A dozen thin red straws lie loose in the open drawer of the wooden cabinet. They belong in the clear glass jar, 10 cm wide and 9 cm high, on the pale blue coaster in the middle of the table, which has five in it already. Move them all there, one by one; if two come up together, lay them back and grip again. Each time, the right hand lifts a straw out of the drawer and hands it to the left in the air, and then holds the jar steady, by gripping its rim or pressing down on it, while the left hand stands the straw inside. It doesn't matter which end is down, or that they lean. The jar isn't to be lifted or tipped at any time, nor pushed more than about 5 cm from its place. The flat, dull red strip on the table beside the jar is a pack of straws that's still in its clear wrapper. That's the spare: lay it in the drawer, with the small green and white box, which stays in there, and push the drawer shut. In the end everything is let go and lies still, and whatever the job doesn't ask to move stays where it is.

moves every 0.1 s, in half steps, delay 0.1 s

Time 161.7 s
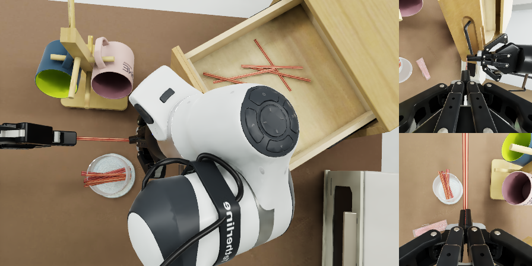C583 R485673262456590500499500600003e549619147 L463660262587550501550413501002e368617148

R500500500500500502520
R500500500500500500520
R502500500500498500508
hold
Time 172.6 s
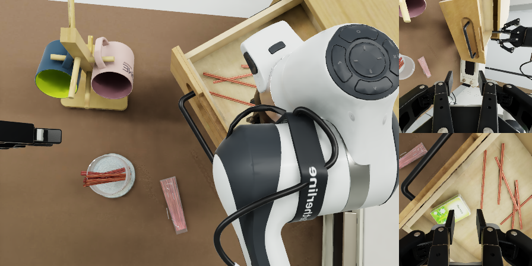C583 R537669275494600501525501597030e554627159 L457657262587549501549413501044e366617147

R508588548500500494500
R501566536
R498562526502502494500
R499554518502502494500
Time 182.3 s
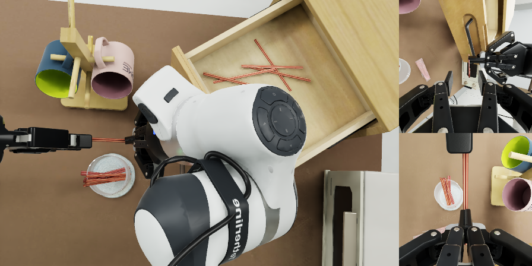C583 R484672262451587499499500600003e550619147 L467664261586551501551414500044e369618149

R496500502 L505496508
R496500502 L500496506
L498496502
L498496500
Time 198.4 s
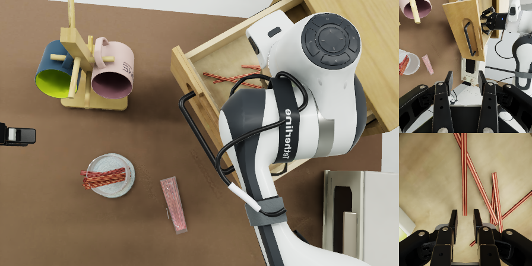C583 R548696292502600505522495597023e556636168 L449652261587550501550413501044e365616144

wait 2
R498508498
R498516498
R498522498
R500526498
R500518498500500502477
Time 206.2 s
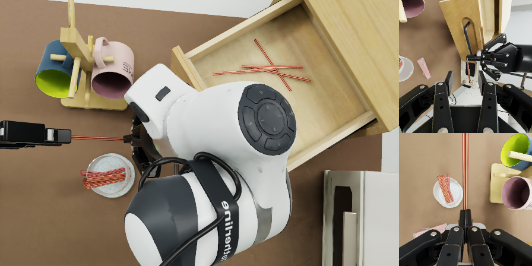C583 R483671262454589500499500600003e549620148 L460658262587550501550413501044e367617147

hold
hold
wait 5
L500494498498502504477
L502490500499502508477
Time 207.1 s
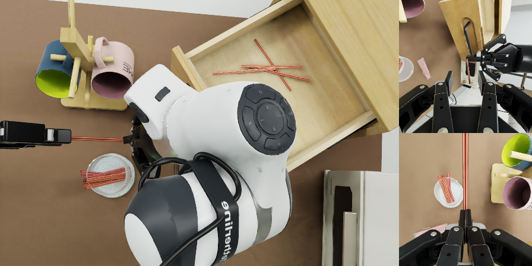C583 R483671262455589499499500600003e549620148 L460658262587550501550413501044e367617147

L502490500499502508460
L502494500496502506471
L502498500494500504479
L500502500494500504491
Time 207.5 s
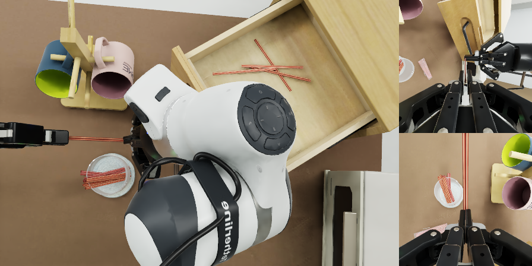C583 R483671262455589499499500600003e549620148 L460657262586551501551414498002e367617147

L500502500494498504500
L500502500494498504500
L500502500494498504500
hold
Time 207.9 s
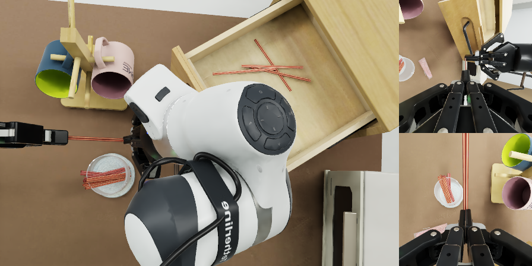C583 R483671262455589499499500600003e549620148 L460657262585552501552415499002e367617148

hold
hold
hold
R502500500500500500520
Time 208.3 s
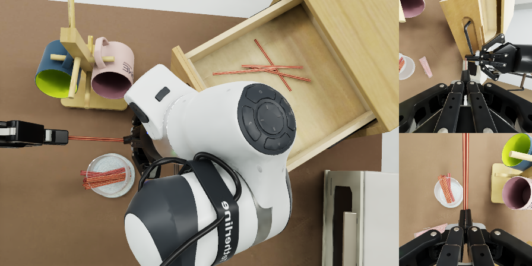C583 R483671262455589499499501600003e549620148 L460657262585553500553415501002e367617148

R500500500500500500520
R500500500500500500520
R500500500500500500508
hold
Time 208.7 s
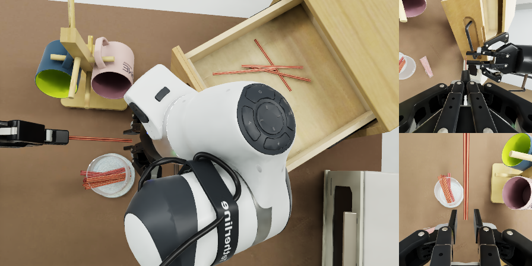C583 R483672262455589499499501600023e549620148 L460658262585553500553415501002e367617148

L500496498
L500496498
L500496498
L500496500
L498496500
L498496500
R500512496 L478510496500500504497
R497526492 L457524493501500508497
R495548486500500496500 L444550482501502514497
R492568481 L439570471502502520497
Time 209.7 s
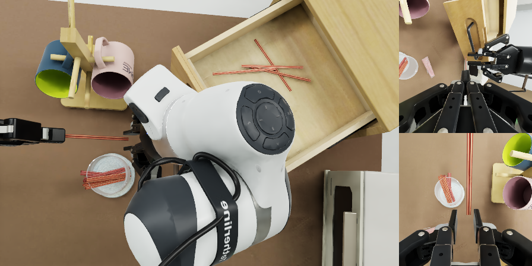C583 R483673261455589498499502600023e549620148 L457659263583556500556417502002e367617148

R493570483 L447574466501502518497
R492582479506500494500 L457580459501502518497
R494588472507500493500 L464586457502502520497
R495590468507500493500 L468588456504500520497
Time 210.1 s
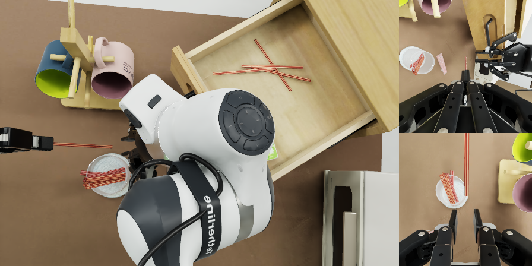C583 R481682260456590496499504600023e548620147 L452669259579562499562422502002e366616146

R497594462507500491500 L475592460506498520497
R499594458507498491500 L479594460508498521497
R501594458507498491500 L483594457508500521497
R499594456507498491500 L485588459508500519497
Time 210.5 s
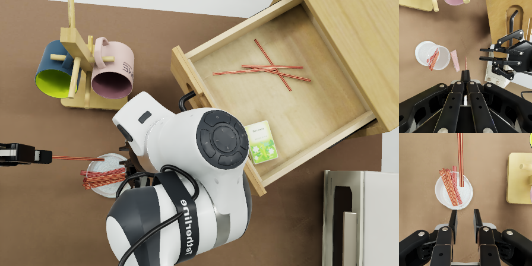C583 R479696256459591496500504600023e547619146 L448681255572569498569428503002e366615143

R498594454509498491500 L485582461508500519497
R498590454509498491500 L485576465507500517497
R503564464507498493500 L488554475507500513497
R506556471507498493500 L490544479507500509497
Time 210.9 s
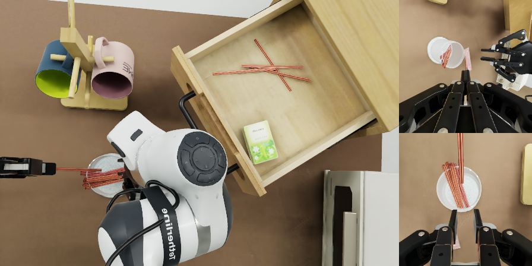C583 R477709250462592496500504600023e546618145 L447693250566575498575434502002e367615141

R508548479508500495500 L491534483507500509497
R509548483508500495500 L491532485507500509497
R507546485508500495500 L493530487507500507497
R505540488508498495500 L493526487507500507497
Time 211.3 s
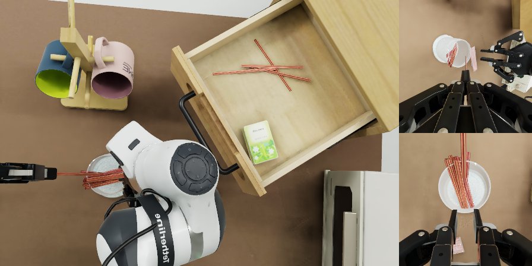C583 R477716248464593497500504600023e546618145 L446698248564577498577436502002e367614140

R503536492508498497500 L495518490506500506497
R504532494506500498500 L495512492506500504497
R504532496506500498500 L496508494506500504497
R504532498506500498500 L496508494506500504497
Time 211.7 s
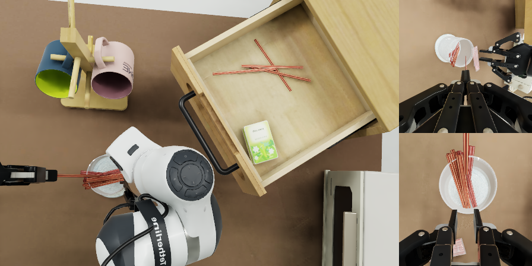C583 R477720246465594497499503600023e546618145 L446699247563578498578437502002e367614140

R502532500506500498500 L496508494506500504497
R502530500 L498508496506500504497
R502522502 L498506494
R502516502 L498504496
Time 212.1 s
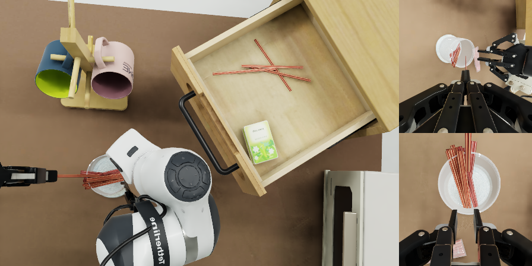C583 R477723246466594497499503600023e546619146 L446700247562579500579438501002e367614139

R502512502 L496502498
R502512502 L496500500
R502512502 L496500502
R502510500 L498500504
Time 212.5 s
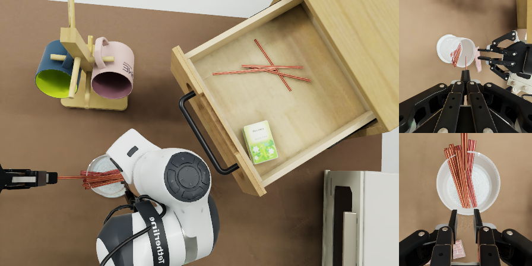C583 R477724247466594498499502600023e545619146 L445700246561579501579439500002e367614138

R502506498
hold
hold
hold
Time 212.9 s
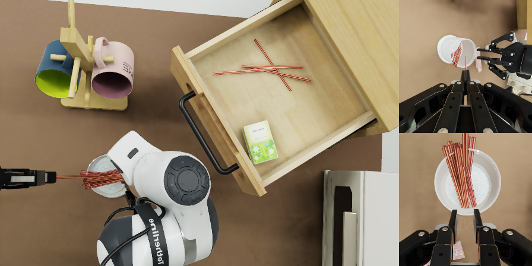C583 R477725247466594499500501600023e545619146 L445700246561579501579439500002e367614138

R502496498
R502496498
R502496498
R502496498
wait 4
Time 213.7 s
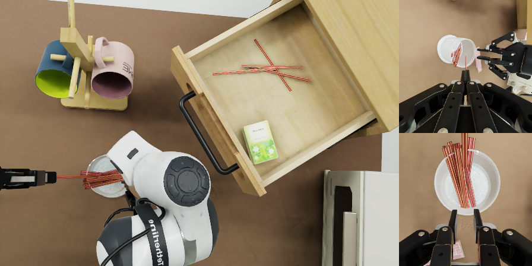C583 R477725247466594500499500600023e545619146 L445700246561579501579439500002e367614138

hold
hold
hold
hold
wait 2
